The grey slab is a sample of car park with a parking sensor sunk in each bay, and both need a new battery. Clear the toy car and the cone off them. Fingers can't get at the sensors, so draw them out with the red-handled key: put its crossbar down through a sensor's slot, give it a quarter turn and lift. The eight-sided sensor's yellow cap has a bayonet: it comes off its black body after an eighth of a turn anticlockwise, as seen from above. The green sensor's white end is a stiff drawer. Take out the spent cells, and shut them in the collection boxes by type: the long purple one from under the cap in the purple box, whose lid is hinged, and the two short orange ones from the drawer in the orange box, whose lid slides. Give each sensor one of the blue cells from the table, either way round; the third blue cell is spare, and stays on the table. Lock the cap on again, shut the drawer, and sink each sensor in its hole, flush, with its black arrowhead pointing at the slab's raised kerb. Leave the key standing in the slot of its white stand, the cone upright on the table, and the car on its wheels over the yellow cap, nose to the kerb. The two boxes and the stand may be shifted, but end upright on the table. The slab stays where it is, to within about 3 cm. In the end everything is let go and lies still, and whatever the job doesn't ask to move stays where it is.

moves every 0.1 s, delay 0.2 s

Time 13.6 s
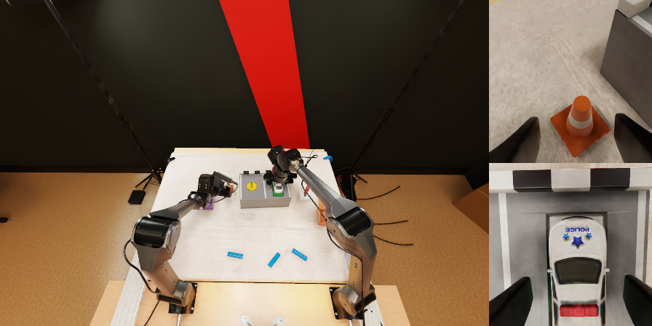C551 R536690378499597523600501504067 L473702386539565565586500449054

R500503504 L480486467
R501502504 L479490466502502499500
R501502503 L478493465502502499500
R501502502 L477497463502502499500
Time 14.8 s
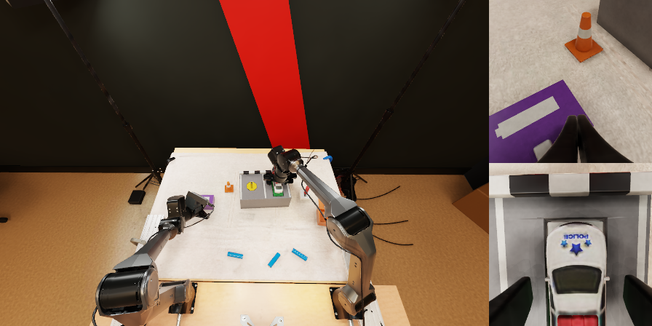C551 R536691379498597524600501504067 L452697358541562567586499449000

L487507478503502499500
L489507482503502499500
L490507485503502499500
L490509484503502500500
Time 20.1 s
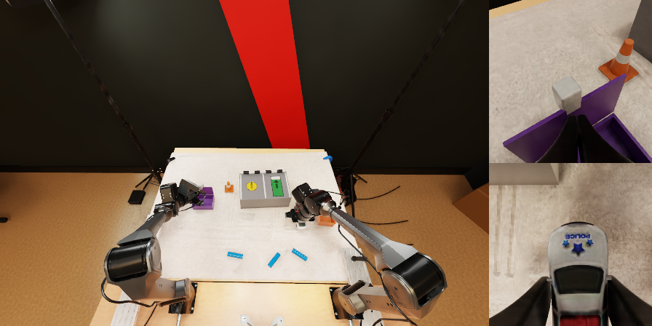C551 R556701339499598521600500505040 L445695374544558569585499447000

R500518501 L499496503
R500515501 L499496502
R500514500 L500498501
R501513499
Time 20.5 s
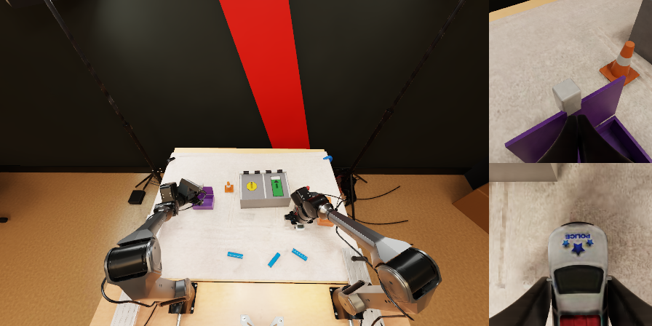C551 R556707340499598522600500505040 L445694374544558569585499447000

R501512499
R501512500
R501510500
R501509500
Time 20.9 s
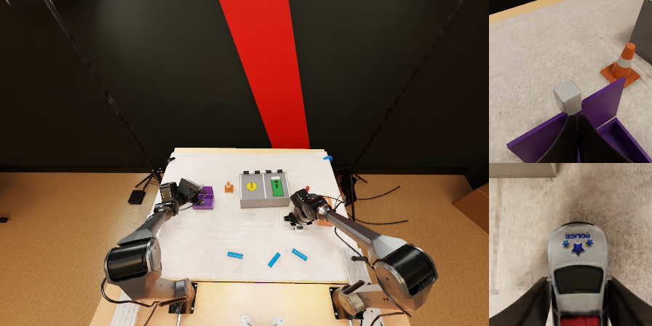C551 R555710340499598522600500505040 L445694375544557569585500447000

R501508499
R501506499
R501505499
R501503499
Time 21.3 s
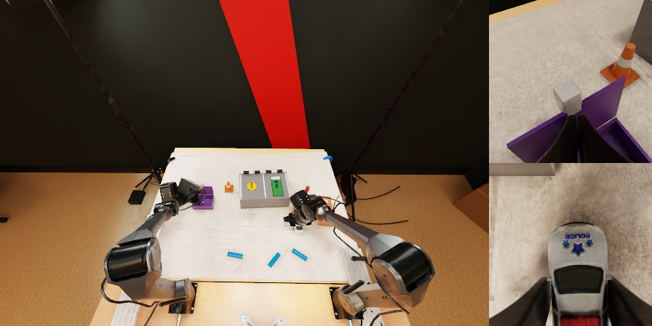C551 R555713340499598522600500505039 L445694375544557570585500447000

R501503499
R501503499
R501503499
R501502499
R500502499
R500501498
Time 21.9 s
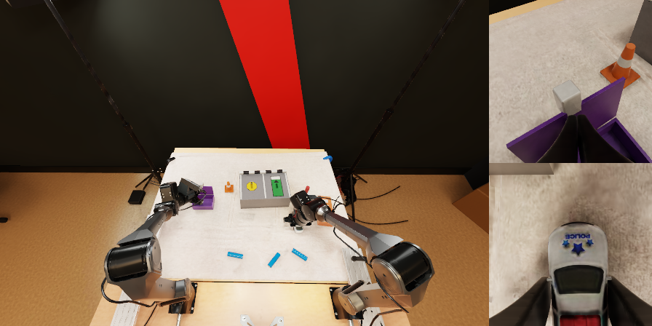C551 R556713340498597522600500505039 L445694375544557570585500447000

R500501498
R500501498
R500501498
R500501498
R500501498
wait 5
R501501499500500500524 L497496495
R501501499500500500524 L495492490
R501501499499500500521 L494492488
R499497504 L494495486
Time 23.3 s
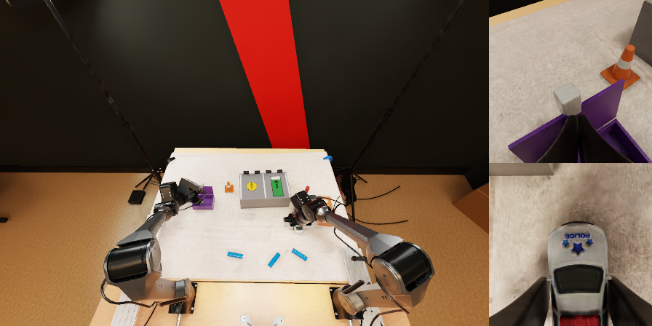C551 R556714339498598522600501505050 L445692375543556570585500447000

R499486504 L495499488
R499478502 L496500490
R502470504504495501500 L498502492
R504465508507490501500 L499503494
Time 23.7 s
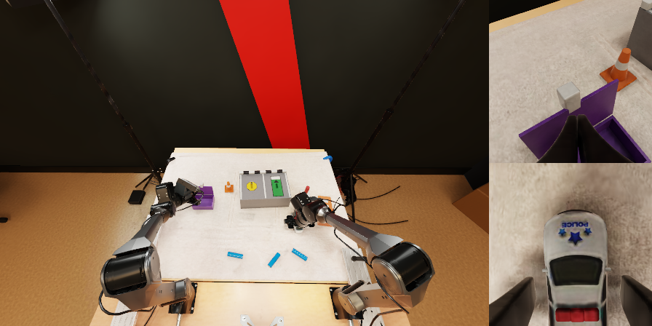C551 R556714338498598520600501505062 L443689372543556571585501448000

R507465514510484501500 L500504495
R509466517511480502500 L500504496
R510468519512478502477 L500504496
R510469521513477503477 L500504496
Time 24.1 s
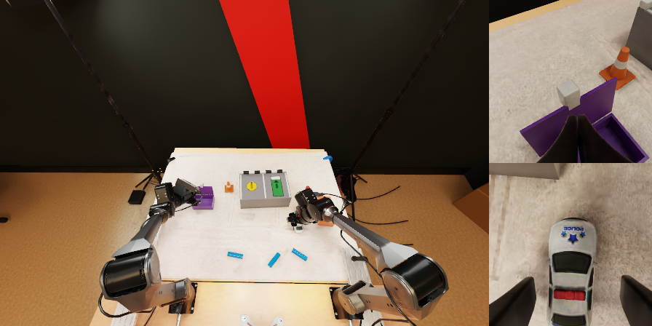C551 R558706340495597525599501516062 L443689372543556571585501447000

R510470523513477504488 L500503497
R510471525514477505500 L500502498
R510472526514477506500 L500502499
R510474526514477506500 L500501499
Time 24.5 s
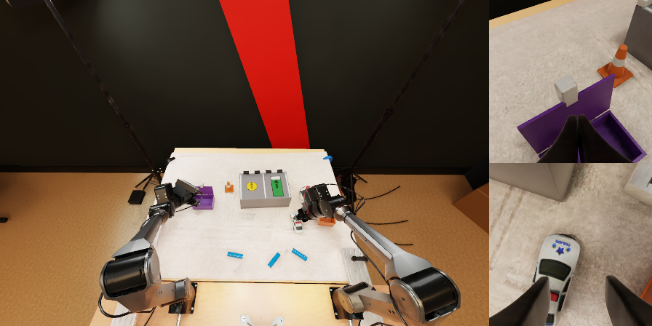C551 R562699344485594532592502539040 L443689371544557570585500447000

R511476527513477507500
R512478528513477507500
R514483528512476507500
R514487527510476507500
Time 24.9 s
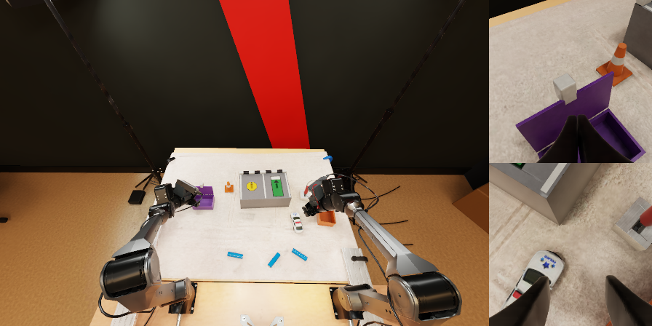C551 R566693351469588537580503560040 L443690370544557570585500447000

R515490526509476508500
R515492525508476508500
R515494525507477509500
R515495524507477509500
